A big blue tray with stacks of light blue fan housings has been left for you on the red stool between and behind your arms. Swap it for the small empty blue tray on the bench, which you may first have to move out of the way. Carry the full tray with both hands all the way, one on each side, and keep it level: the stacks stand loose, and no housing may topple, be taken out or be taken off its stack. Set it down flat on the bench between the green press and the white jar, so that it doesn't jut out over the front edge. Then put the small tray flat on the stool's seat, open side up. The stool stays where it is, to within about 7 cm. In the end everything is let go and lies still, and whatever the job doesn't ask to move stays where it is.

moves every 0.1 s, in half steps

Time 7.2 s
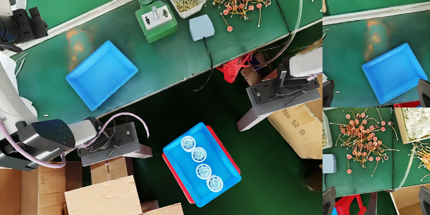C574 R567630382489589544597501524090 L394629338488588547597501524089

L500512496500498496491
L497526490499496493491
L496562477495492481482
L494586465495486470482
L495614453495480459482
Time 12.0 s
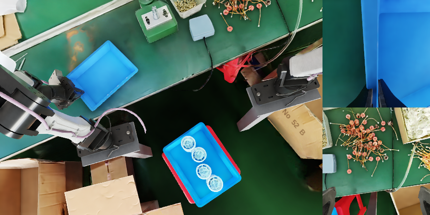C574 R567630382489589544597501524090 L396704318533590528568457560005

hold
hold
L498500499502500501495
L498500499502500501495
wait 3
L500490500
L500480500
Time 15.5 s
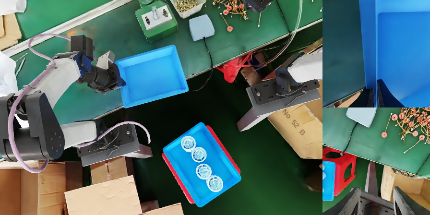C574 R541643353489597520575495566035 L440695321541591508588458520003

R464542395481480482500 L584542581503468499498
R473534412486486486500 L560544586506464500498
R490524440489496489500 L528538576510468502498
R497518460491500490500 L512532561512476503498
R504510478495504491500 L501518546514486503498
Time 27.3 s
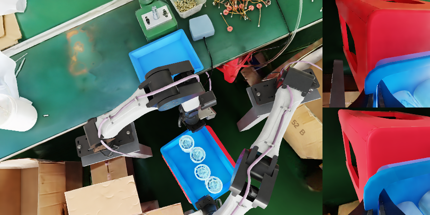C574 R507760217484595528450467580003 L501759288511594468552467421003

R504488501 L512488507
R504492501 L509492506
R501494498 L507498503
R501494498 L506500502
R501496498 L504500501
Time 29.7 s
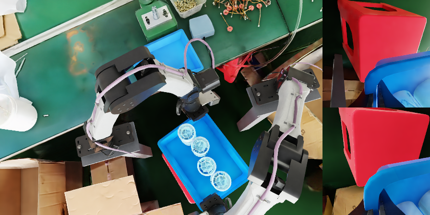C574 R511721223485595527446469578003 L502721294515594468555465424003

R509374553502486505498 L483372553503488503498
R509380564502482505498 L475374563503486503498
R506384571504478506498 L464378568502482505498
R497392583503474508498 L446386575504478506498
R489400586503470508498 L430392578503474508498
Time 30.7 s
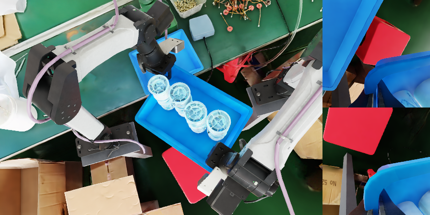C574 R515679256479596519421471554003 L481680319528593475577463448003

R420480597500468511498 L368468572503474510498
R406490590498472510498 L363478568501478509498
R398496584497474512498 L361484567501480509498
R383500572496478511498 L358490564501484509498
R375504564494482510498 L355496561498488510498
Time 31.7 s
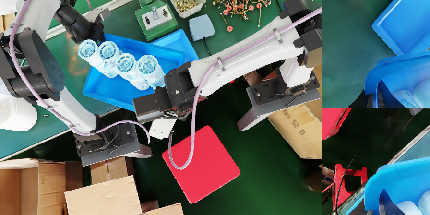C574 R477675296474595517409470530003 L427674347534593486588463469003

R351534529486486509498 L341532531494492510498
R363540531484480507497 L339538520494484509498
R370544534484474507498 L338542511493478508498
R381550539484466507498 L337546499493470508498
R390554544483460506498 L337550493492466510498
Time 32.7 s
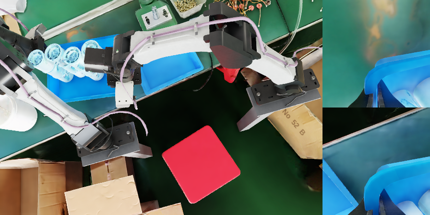C574 R441688320470595504405471489003 L374688345538592501592462509003

R440596526483466504497 L415580486493472508498
R455598510481478503497 L440580493493482508498
R466598499481484503497 L456578497493488508498
R473584491481490503498 L467566497493492508498
R479574487480492503498 L473556493493494508498
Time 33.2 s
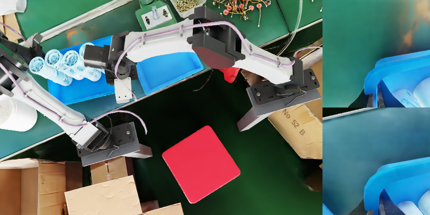C574 R436697325471596503406471481003 L367697345538593504591462516003

R486552486479492504498 L481538493493494508498
R491536484479492504498 L488524491493494506498
R491534484479494504498 L490520492491496505498
R489530485479494504498 L487516495493496508498
R489528485479494504498 L484514496493496508498
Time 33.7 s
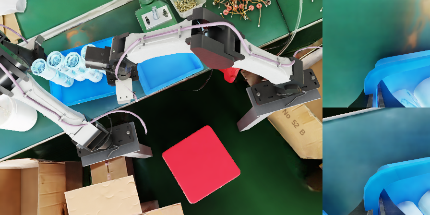C574 R436699325471596502406472480003 L367700344538593504591462517003

R489528485479494504498 L484514496493496508498
R489528485479494504498 L483514493493496508498
R489528485479494504498 L484514496493496508498
R488526482479494504498 L485512494493496508498
R489524478481494505498 L489512496493498506498
R492522477483496504498 L490510498
R495518481487496501498 L493508501
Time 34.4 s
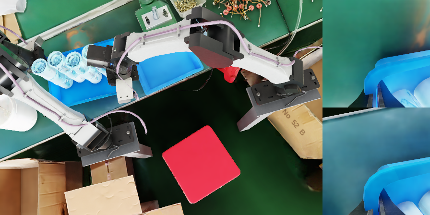C574 R435702325469595497407469480003 L366701343535594500592466520003

R496512483489498500498 L497506503
R499504487492498499498 L498502506
R500498489494500500498 L501498507
R501496492 L501496507
R501496492 L501496507
R501496492 L501496507
R503496493 L501496507
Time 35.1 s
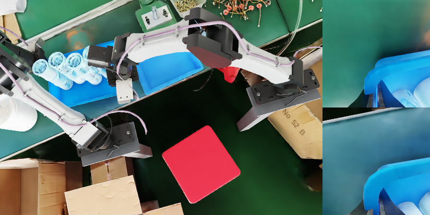C574 R435703324469595495407468480003 L365702342534594499592467521003

R503496493 L501496507
R502496494 L500496506
R502496494 L500496506
R501498496 L501496509
R501498496 L501496509
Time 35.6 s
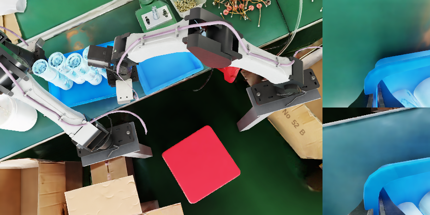C574 R435703324469595494407468481003 L365702342534594498592467521003

R501498496 L500496506
R501496498 L500496506
L500496506
L500498504
L499498504
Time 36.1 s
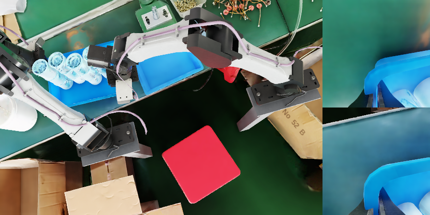C574 R435703324469595494407468481003 L365702343534594499592466519003

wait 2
R501506498 L499504502
R501512498 L499510502
R501514498 L499514502
R501518498 L499518502
R501516498500498500514 L500514500500498500514
R500512500500500500505 L500512500500500500500
R502512505 L500512494
R499512523509510499500 L514510471483490493494
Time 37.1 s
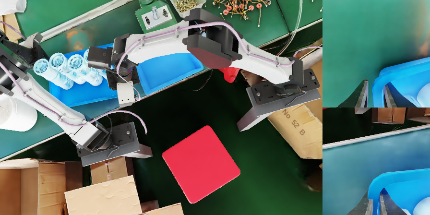C574 R436703319470594486408468477005 L363702348531595508594468510014

R499510534513514501513 L516510461477488493504
R499506536514514501513 L512508460474486494500
R500504539514516501517 L508506458474484494513
R503502542516518502510 L511506457473484493507
R506490543517518500506 L511500455471484491505
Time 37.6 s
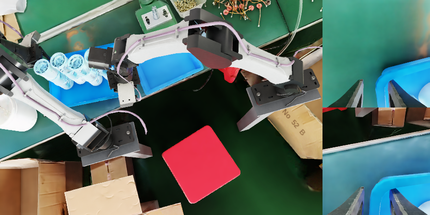C574 R437703318471594483408468476027 L361700349530595510595469508026

R507476546518518503500 L514496454471484491500
R516444545520526504500 L508476452470484490500
R532422543520532504500 L504460446468482487500
R547422534521552502500 L500442442467482487500
R555432524523568501500 L503438434465482484500
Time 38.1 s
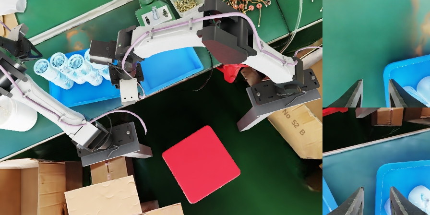C574 R443691317469594485407467482027 L354689351526595514596473507027

R569456517524590499500 L515458431462484481500
R575474517526606500500 L528480429459484477500
R581488530526620504500 L538508431458486477500
R579492544527626509500 L541522435459484477500
R580498558527630513500 L538526438461484480500
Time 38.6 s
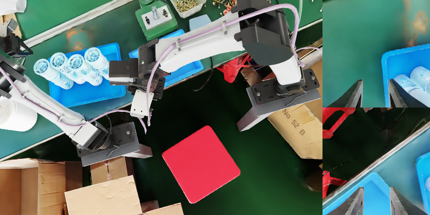C574 R463686309475597503406475525027 L353682350528595513596471507027

R583502563527632517500 L532524442464484483500
R583506568529628520500 L531526444464484483500
R585510568530624523500 L529526445464484483500
R570508569531610525500 L529524449467484485500
R559506569531598525500 L525518458473486487500
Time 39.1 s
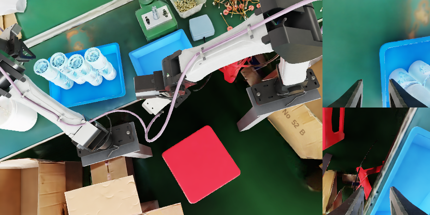C574 R482690311484596521436474572027 L355684346531595505594468512027

R537500564531578525500 L518506471480488492500
R521496560530562523500 L510498485489490496500
R506492556529544520500 L505498493494494498500
R498492553527532517500
R495490550526526515500
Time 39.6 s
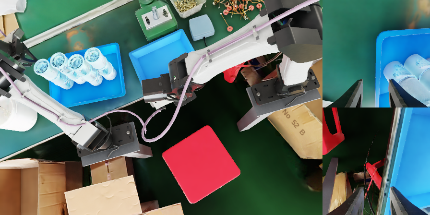C574 R487691313487595527454470584027 L357685342534594499592467519027

R493490549526522515500 L499500504
R493490549526520515500 L499500504
R492490548526520515500 L499500504
R490490546525516512500 L499500504
R488488540523512511500 L499500504
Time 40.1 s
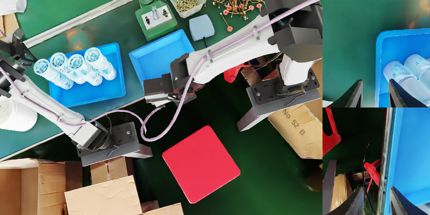C574 R487691315486594531460466585027 L357685342534594499592467519027

R491488533520508508500 L499500504
R496492526517506505500 L499500504
R499492519512502503500 L499498504
R499496513508500501500 L499498504
R501498507 L499498504
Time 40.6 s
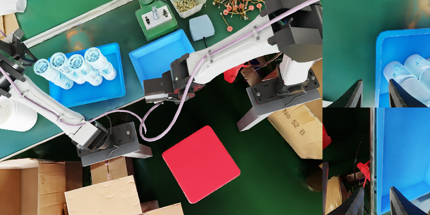C574 R486690318484591538464458583027 L357685342534594499592467519027

L499498504
L499498504
L499498504
hold
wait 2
R493514508
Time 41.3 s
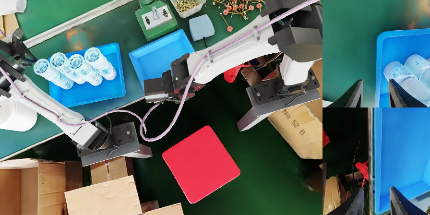C574 R486689318484591539464457583027 L357685342534594499592467519027

R487528516
R480556529
R477582536499502497500
R480586529
R484570519
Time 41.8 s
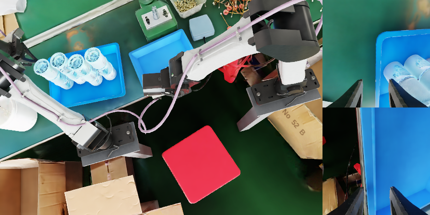C574 R483698324485590540465457583027 L357685343534594500592467519027

R485540505497498501491
R487526499497498501491
R494522498496498499494
R499522497
R503524499498500495500
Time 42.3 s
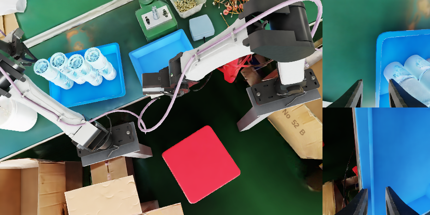C574 R481699325482590540465456583018 L357685343534594500592467519027

R503524497498500495500
R505520498498500495491
R503512499497502497491
R503506499498502499494
R500502500
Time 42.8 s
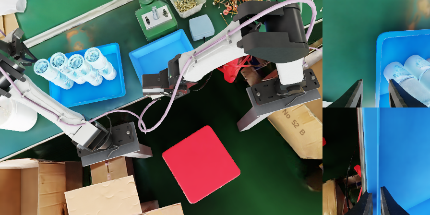C574 R482702325484591539464458583007 L357685343534594500592467519027

hold
hold
hold
hold
R498500499500500500495
R498500499500500500495
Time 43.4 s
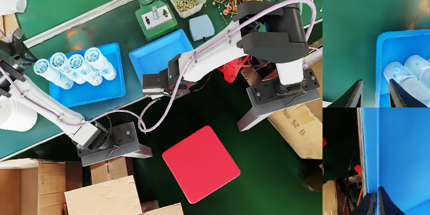C574 R482702325484591539464458583003 L357685343534594500592467519027

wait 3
R498490499
R498480499
R500458494
R502436490
R501432486
R501430487
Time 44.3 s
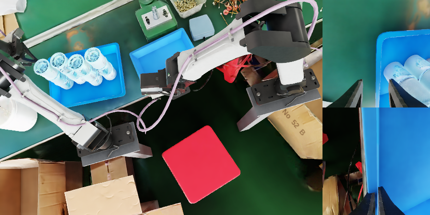C574 R483699324488592538463460584003 L357685343534594500592467519027

R498440488501500507498
R496452494501500507498
R494462498503502508498
R490464498503502510498
R487462499502502512498
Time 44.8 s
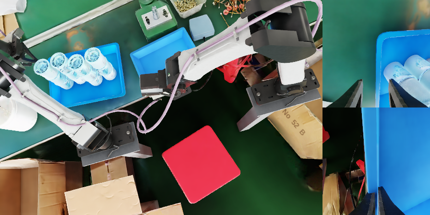C574 R484697323489592538462461584003 L357685343534594500592467519027

R486462499502502512498
R487466499502500512498
R489476500503500508498
R497490503
R500500504
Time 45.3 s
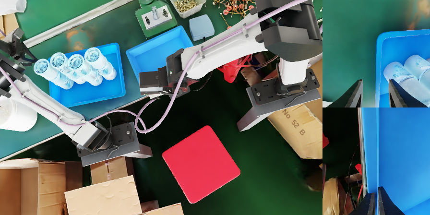C574 R482692322484591538464459584003 L357685343534594500592467519027

R502502505
R500502504
hold
hold
hold
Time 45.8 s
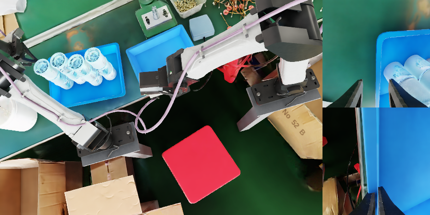C574 R482692323484591539464458583003 L357685343534594500592467519027

R500504500
R500504500
hold
R500504500
R503504486
R509502473
R519502436
R528502408498498499498
R542508373
R551514357498500499498
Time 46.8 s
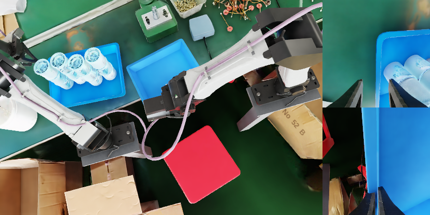C574 R485692305481591538460458581003 L357685343534594500592467519027

R557528351501502498498
R559542353501504496498
R560566365501506496498
R561580374503508497498
R561596384503508497498
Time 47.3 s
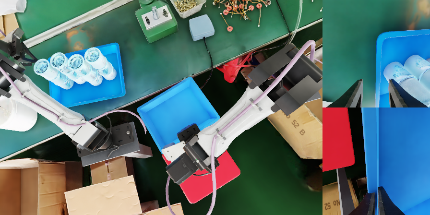C574 R495700276479591537454458578003 L357685343534594500592467519027

R555608389501508498498
R553622399500506500498
R551630404498506499498
R551640410496506499498
R549646414496504499498
